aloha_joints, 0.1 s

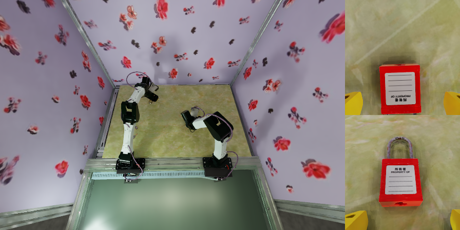R joints 36 110 46 10 44 41, 382 -177 21, 74 -33 -59, -38 -93 5, 70. L joints -10 147 131 -52 12 26, 567 179 40, 32 -26 -91, -61 -79 2, 69. Camera -153 10 973, 49 0 -87, -2 -100 0
[-0.179, 2.564, 2.286, -0.916, 0.210, 0.454, 0.74, 0.636, 1.925, 0.807, 0.173, 0.765, 0.713, 0.75]

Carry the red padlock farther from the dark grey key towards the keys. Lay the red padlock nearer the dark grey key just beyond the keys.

[-0.181, 2.590, 2.302, -0.909, 0.192, 0.427, 0.75, 0.607, 1.955, 0.827, 0.238, 0.728, 0.673, 0.75]
